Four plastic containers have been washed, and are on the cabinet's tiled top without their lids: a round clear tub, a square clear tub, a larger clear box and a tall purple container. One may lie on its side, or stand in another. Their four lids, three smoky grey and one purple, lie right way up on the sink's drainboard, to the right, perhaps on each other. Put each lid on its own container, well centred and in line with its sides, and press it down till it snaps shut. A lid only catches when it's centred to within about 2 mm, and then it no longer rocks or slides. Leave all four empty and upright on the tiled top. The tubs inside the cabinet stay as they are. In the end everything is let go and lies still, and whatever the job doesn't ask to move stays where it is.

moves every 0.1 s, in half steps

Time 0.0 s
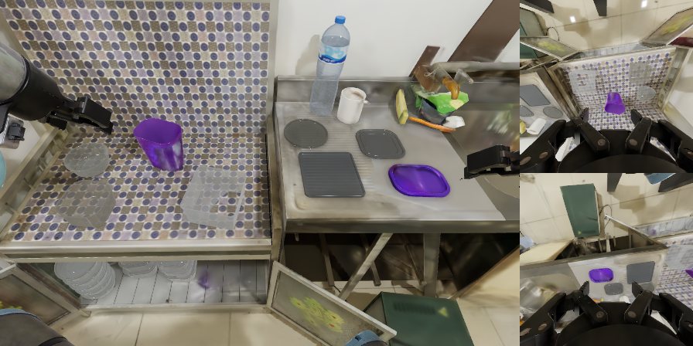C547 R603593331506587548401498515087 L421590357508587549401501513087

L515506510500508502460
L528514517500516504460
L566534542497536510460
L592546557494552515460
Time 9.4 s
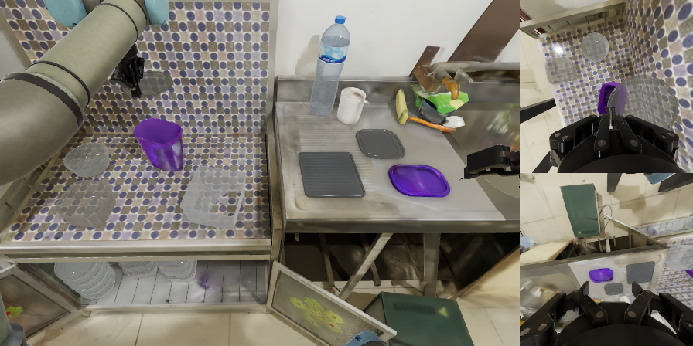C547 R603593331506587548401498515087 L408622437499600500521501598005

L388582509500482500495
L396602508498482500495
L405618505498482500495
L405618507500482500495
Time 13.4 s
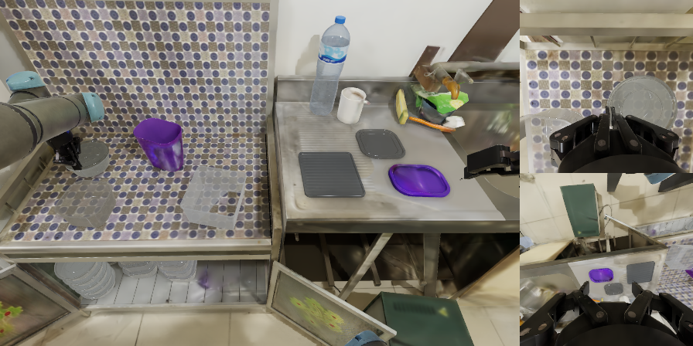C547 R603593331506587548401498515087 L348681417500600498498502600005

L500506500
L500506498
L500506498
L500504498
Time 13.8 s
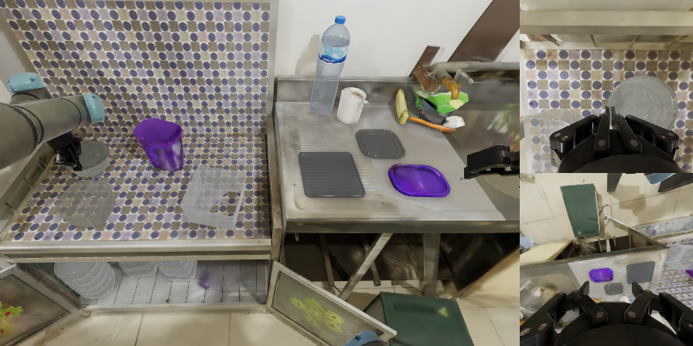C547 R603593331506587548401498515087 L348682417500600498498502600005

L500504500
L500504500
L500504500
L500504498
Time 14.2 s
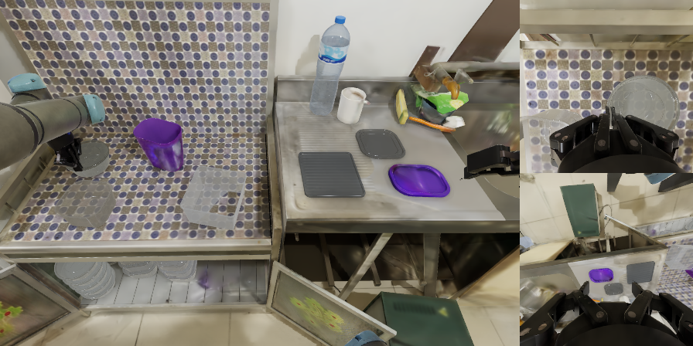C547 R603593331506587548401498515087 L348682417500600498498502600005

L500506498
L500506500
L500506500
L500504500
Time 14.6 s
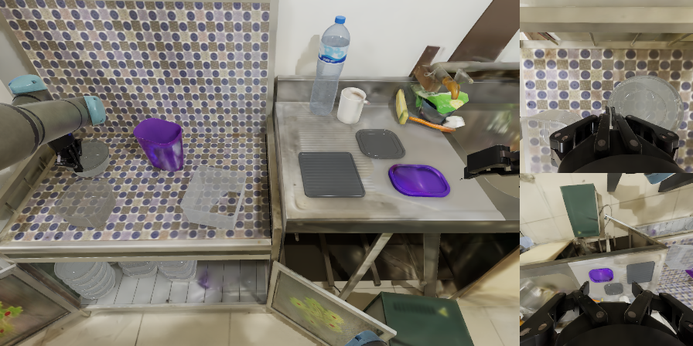C547 R603593331506587548401498515087 L348683417500600498498502600005

L500504500
L500504500
L500506500
L500504500
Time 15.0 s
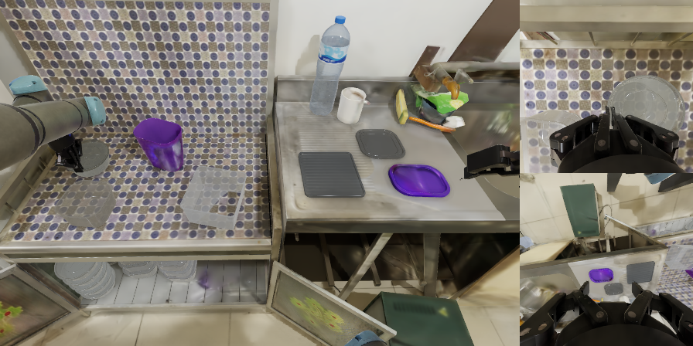C547 R603593331506587548401498515087 L348684417500600498498502600005

L500506498
L500500500
hold
L500498500
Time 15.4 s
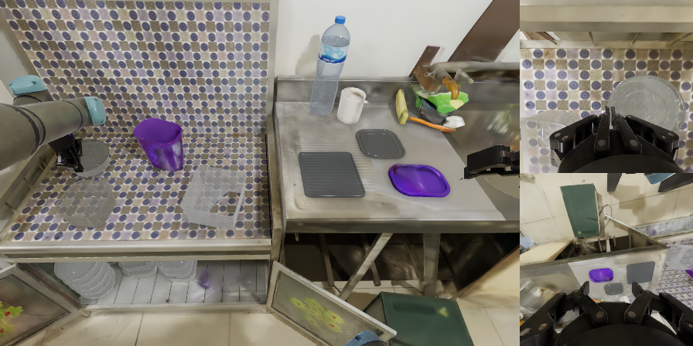C547 R603593331506587548401498515087 L348684417500600498498502600005

hold
hold
L500498500494500499495
L500498500488500499495
L500500500484500500495
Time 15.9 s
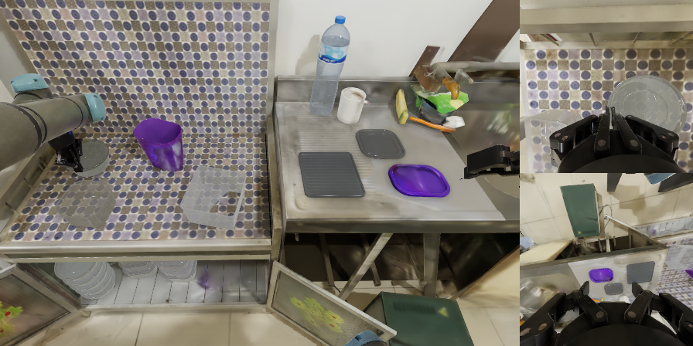C547 R603593331506587548401498515087 L348683417500600493498507600005

L502500500486500500495
L502502498488500501495
L500502498490500499495
L500502500
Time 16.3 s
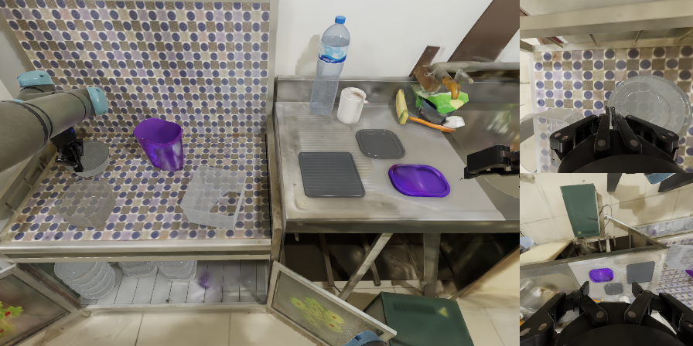C547 R603593331506587548401498515087 L348683417500599486498514599005

hold
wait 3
L500498498502500500495
L500494498506500501495
L500486498514500500495
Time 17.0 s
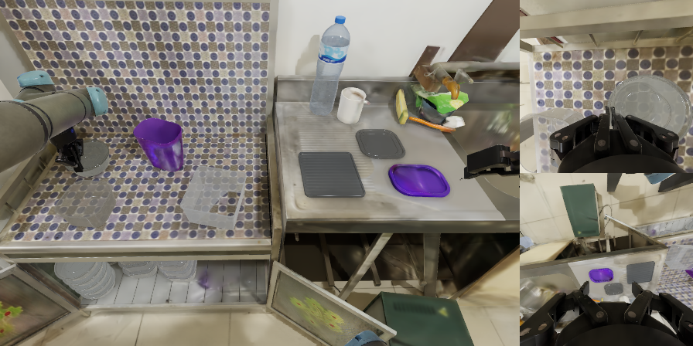C547 R603593331506587548401498515087 L348683417500599488498512599005

L500476500520498500495
L509462509520498500495
L518454518518498500495
L547444550510500499495
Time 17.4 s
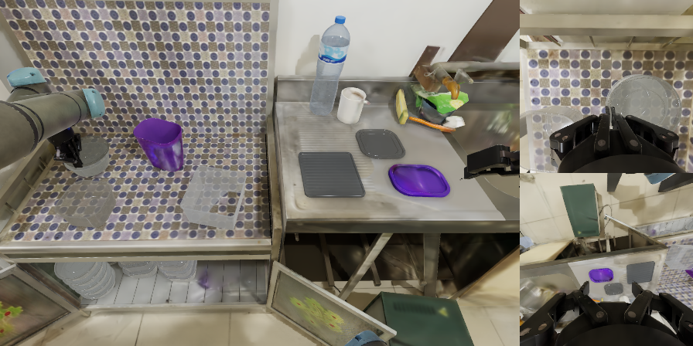C547 R603593331506587548401498515087 L350678419500600498498502600005

L570442572
L585440588498500500495
L579452580
L563460566
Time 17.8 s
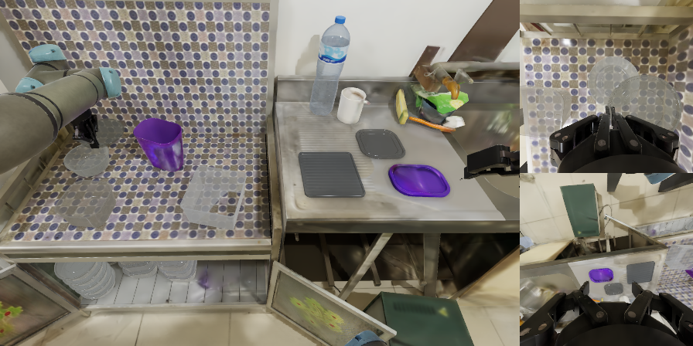C547 R603593331506587548401498515087 L363668433500600498498502600005

L552466554
L534478534
L525484525
L511494509
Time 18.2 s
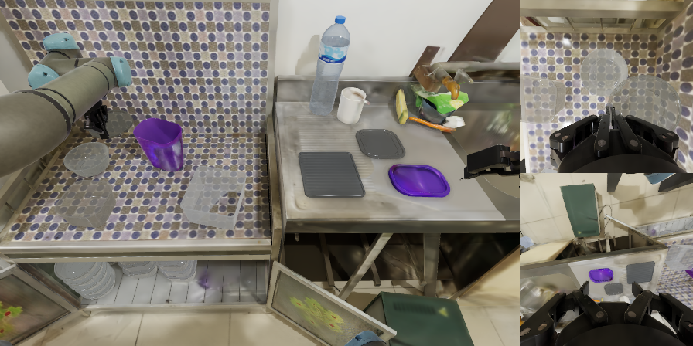C547 R603593331506587548401498515087 L369664439500600498498502600005

L505496507
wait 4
L493504491
L484508482498500500495
L461522457496500500495
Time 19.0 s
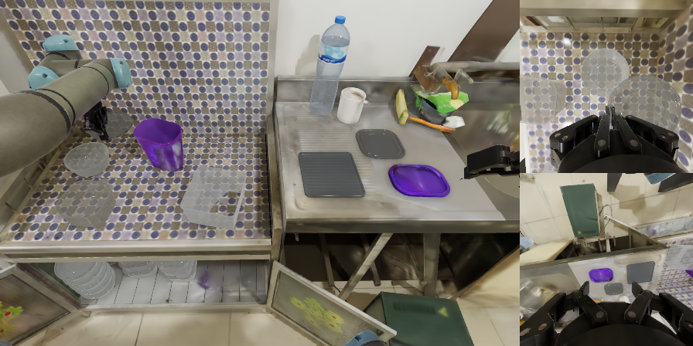C547 R603593331506587548401498515087 L368666438500600497498503600005

L442528443494500499495
L428538427
L424538425494500499495
L430538428
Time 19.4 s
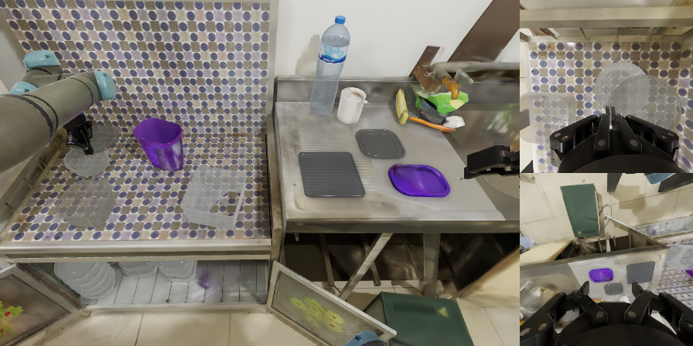C547 R603593331506587548401498515087 L356673425501600494497506600005

L437538436494500499495
L459532457
L471528473
L489524489
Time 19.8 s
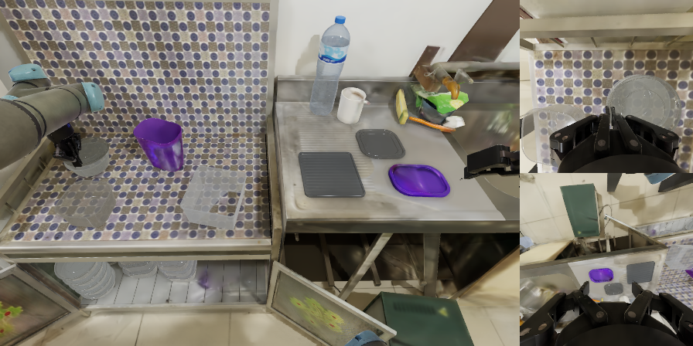C547 R603593331506587548401498515087 L348678418501600492497508600005

L495518493
L500508498
L500504498
hold
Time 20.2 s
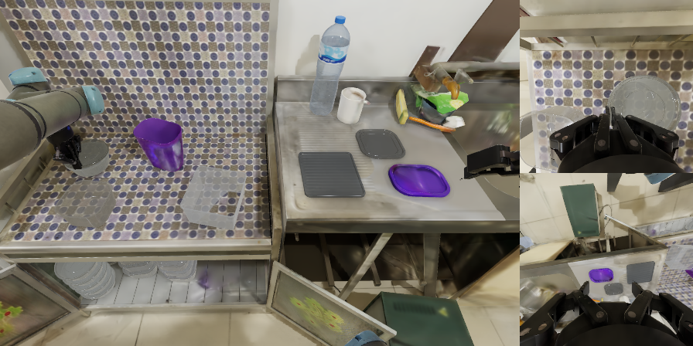C547 R603593331506587548401498515087 L348680417501600492497508600005

hold
L498504500
L498504500
L498506500
L498506500
L498506500
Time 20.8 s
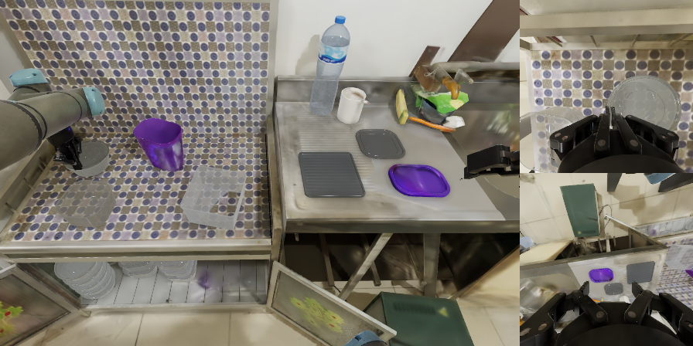C547 R603593331506587548401498515087 L348681418501600492497508600005

hold
L500504498
L500504498
L500506500
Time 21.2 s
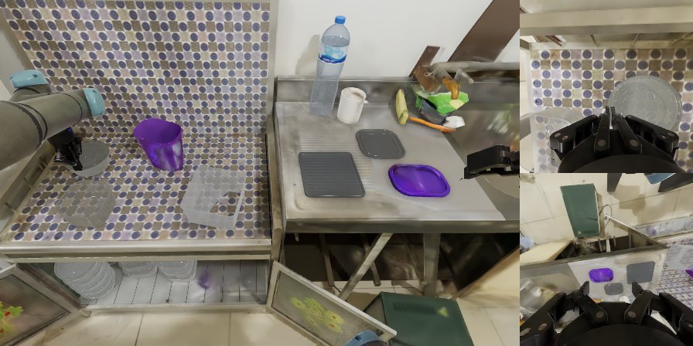C547 R603593331506587548401498515087 L348682417501600492497508600005

L500504500
L500506500
L500504500
L500504500
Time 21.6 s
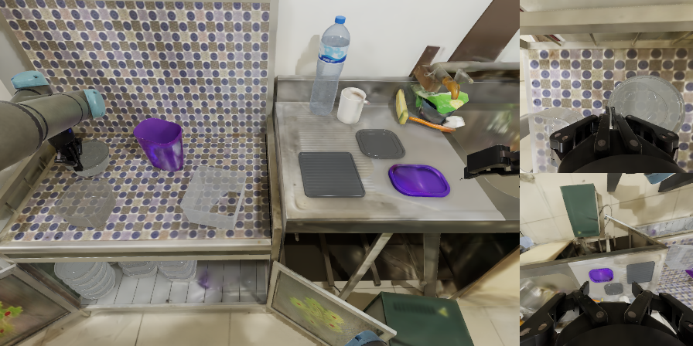C547 R603593331506587548401498515087 L348683417501600492497508600005

L500504500
L500506500
L500504500
L500504500
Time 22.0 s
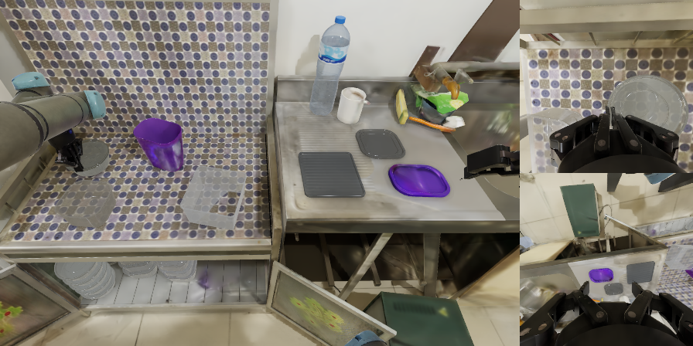C547 R603593331506587548401498515087 L348683417501600492497508600005

L500504500
L500506500
L500506500
L500500500
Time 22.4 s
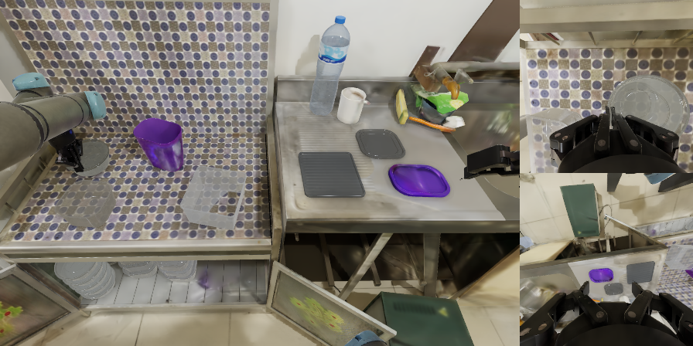C547 R603593331506587548401498515087 L348684418501600492497508600005

hold
hold
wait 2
L500496500
L500492500
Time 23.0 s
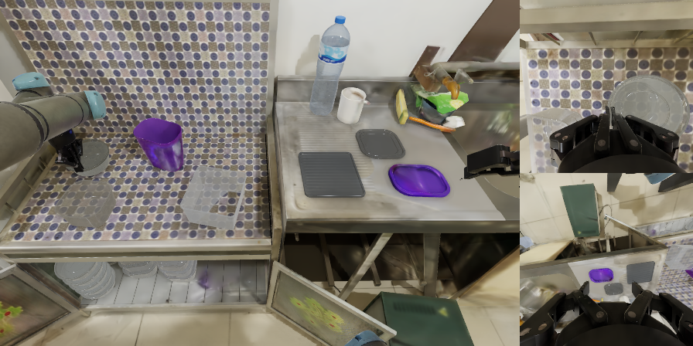C547 R603593331506587548401498515087 L348684417501600492497508600005

L500488500
L500484500
L500482502
L500484502
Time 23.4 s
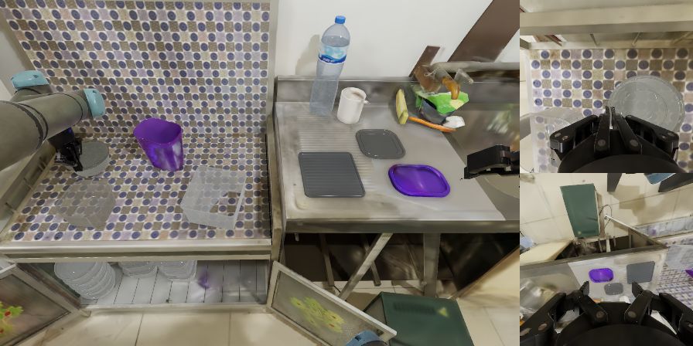C547 R603593331506587548401498515087 L348682417501600491497509600005

L500490502
L500492502
L500494502
L500494502
L500494502
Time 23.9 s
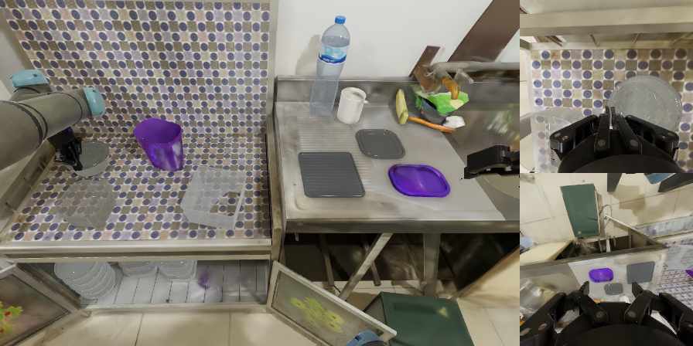C547 R603593331506587548401498515087 L348682417501600491497509600005

L500494502
hold
hold
hold
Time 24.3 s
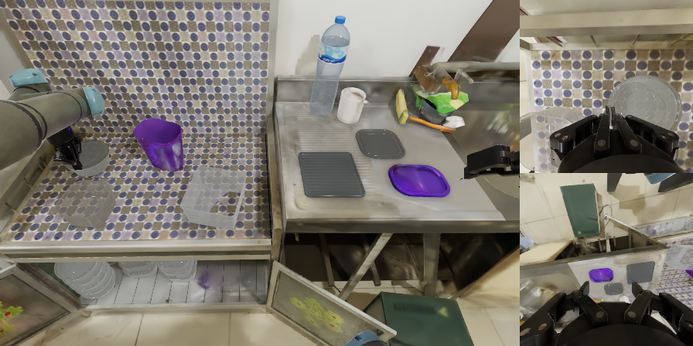C547 R603593331506587548401498515087 L348681418501600492497508600005

hold
L500502500
L500506500
L500506500
L500508500
L500508500500500500514
L500508498500500500514
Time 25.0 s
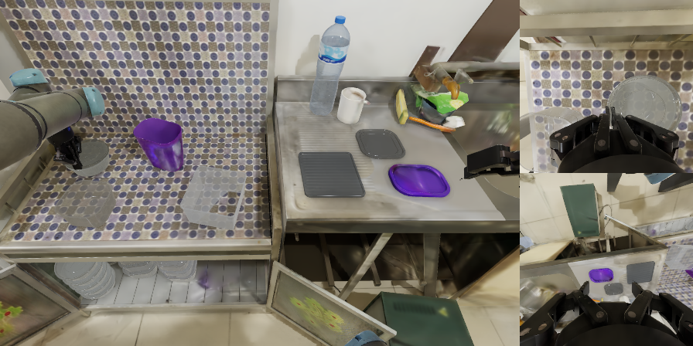C547 R603593331506587548401498515087 L348681418501600492497508600009

L500508498500500500514
L500506498498500500505
hold
hold
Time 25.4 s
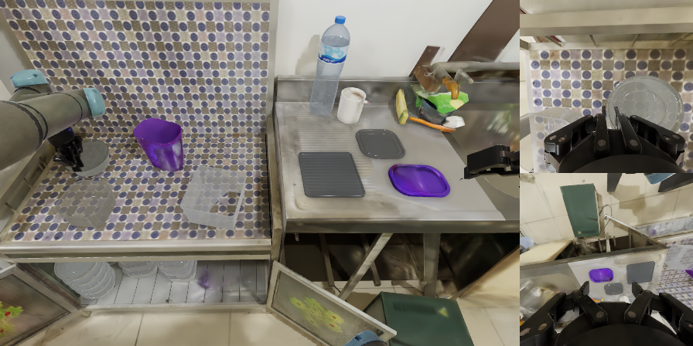C547 R603593331506587548401498515087 L348682418501600492497508600019

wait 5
L500496500
L500492500
L500486502
L500480504
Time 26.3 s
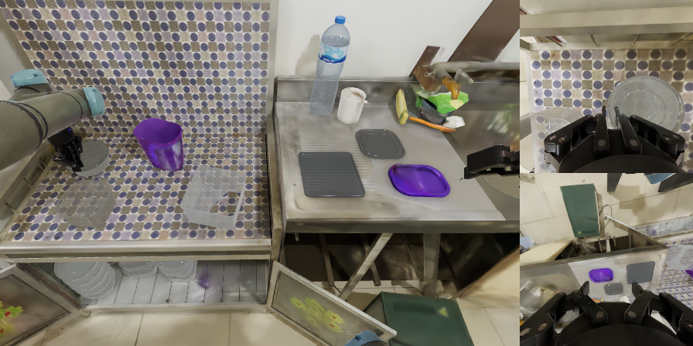C547 R603593331506587548401498515087 L348681418501600491497509600019

L499476524504500500481
L499476544508500501481
L498484568512500501481
L499496576512502501500
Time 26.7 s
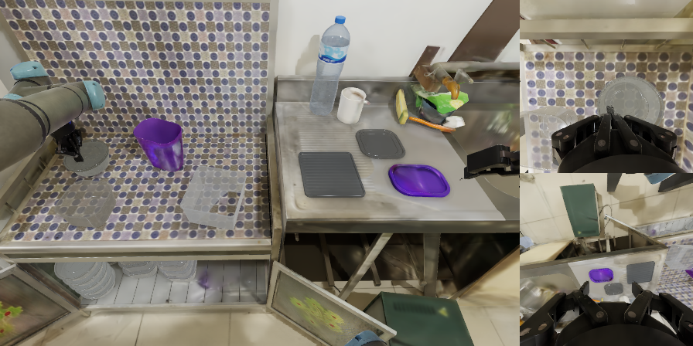C547 R603593331506587548401498515087 L347678426500600496497504600000

L498504572510502501500
L499508560508502501500
L500508538
L501506524
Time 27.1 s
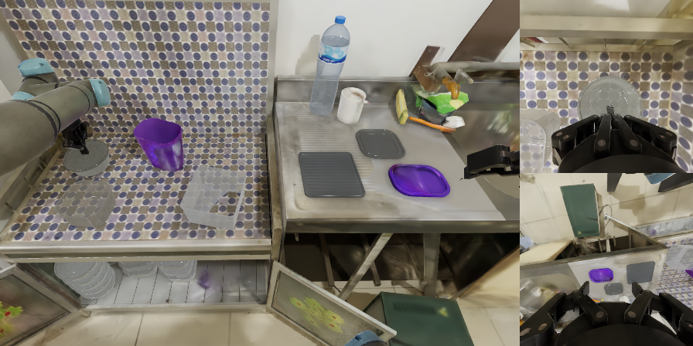C547 R603593331506587548401498515087 L347679435500600500498500600000

L501504510
L502502504
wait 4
L500502504
L500506504
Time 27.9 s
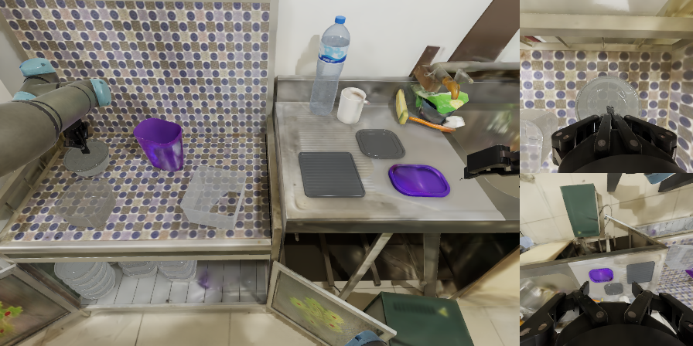C547 R603593331506587548401498515087 L347680436500600500498500600000

L500506504
L500506502
L500508500
L500508500
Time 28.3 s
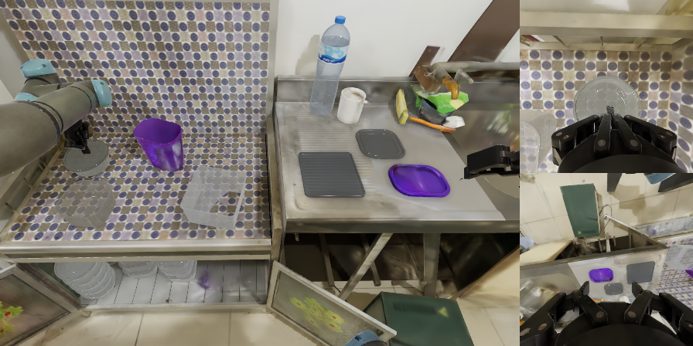C547 R603593331506587548401498515087 L347681437500600500498500600000

L500508498
L500508498
L500508498
L500508500
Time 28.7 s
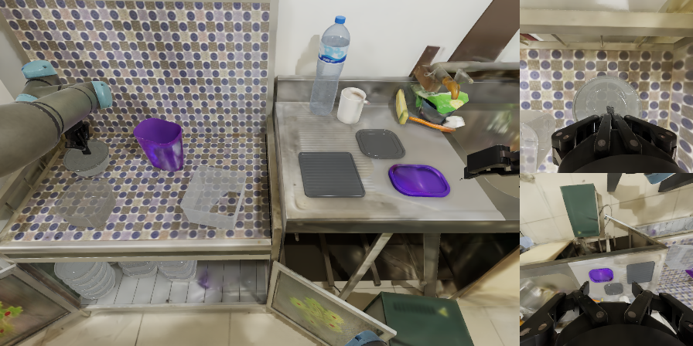C547 R603593331506587548401498515087 L347682437500600500498500600000

L500508500
L500508498
L500508498
L500508498
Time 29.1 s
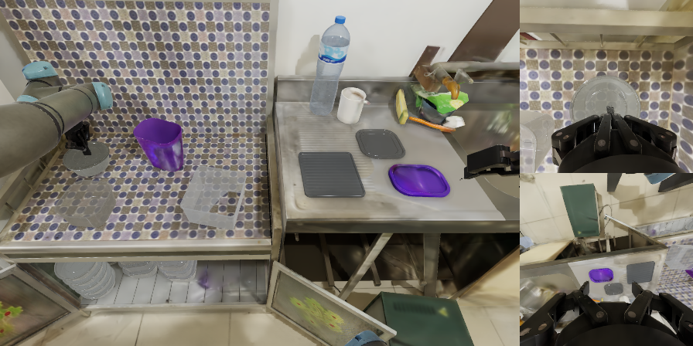C547 R603593331506587548401498515087 L347683437500600501498499600000

L500508498
L500508498
L500508498
L500508498
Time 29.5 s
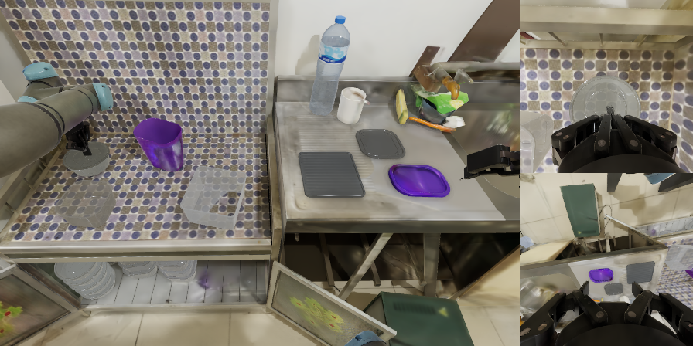C547 R603593331506587548401498515087 L347683437500600501498499600000

L500508498
L500508498
L500508498
L500508496
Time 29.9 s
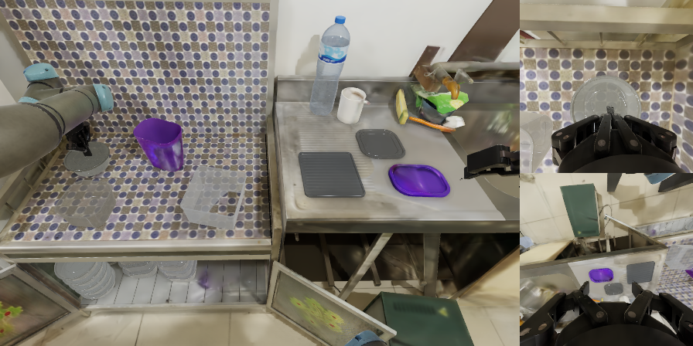C547 R603593331506587548401498515087 L347684437500600501498499600000

L500508496
L500506496
L500504498
L500504498
L500504498
L500504498
L500504498
L500504498
L500504498
L500508498
L500510498
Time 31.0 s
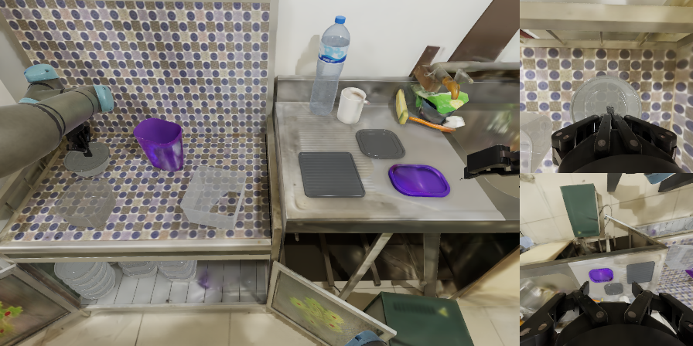C547 R603593331506587548401498515087 L347685437500600501498499600000

L500512498
L500512496
L500512496
L500510496
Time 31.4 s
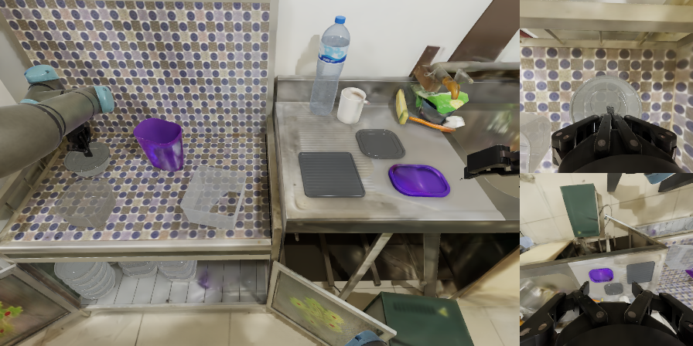C547 R603593331506587548401498515087 L347685437500600501498499600000

L500502496
L500494496
L500482496
L500470496
L500462498
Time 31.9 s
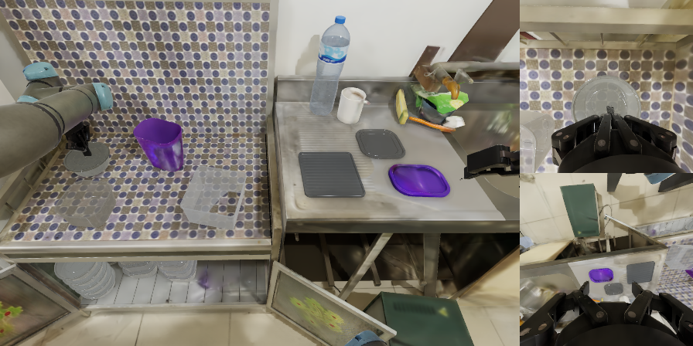C547 R603593331506587548401498515087 L347682437500600500498500600000

L500462500
L500476500
L500488500
L500496500
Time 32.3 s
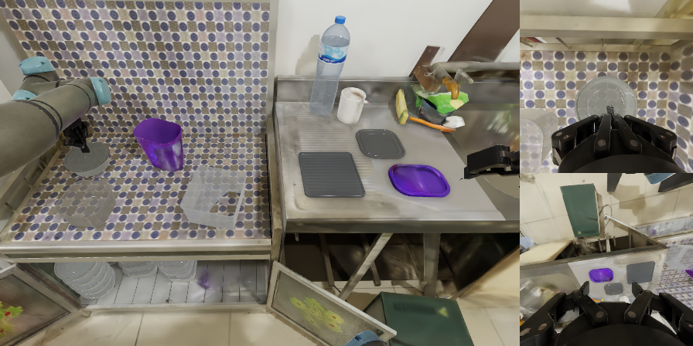C547 R603593331506587548401498515087 L347679437500600500498500600000

L500496500
hold
hold
hold
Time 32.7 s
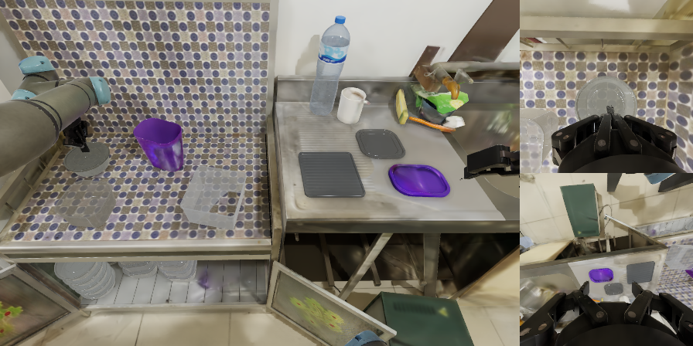C547 R603593331506587548401498515087 L347679437500600500498500600000

hold
hold
L507498489498500500530
L515494476496502500530
L537488444494506501529
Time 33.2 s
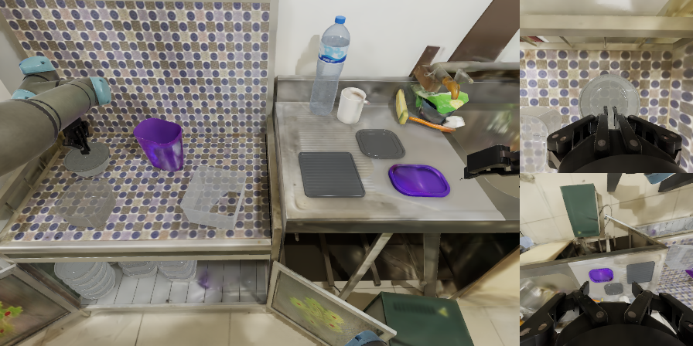C547 R603593331506587548401498515087 L349678434500600499499501600018

L549482423492508501517
L563476405490510501505
L564474401488510501500
L564476401488512501500
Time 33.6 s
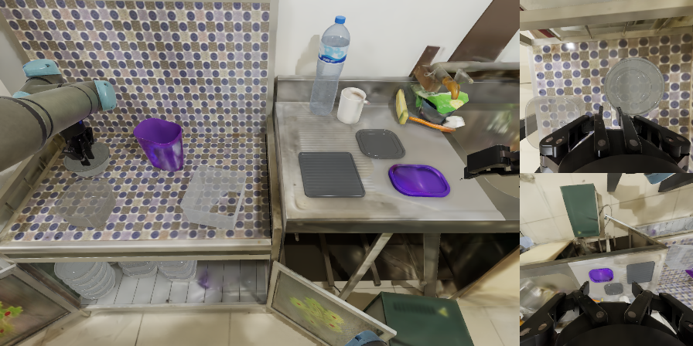C547 R603593331506587548401498515087 L360674417499600492505508600029

L559480406488510501500
L549484423490510501500
L541486436492508501500
L527490459496506502500
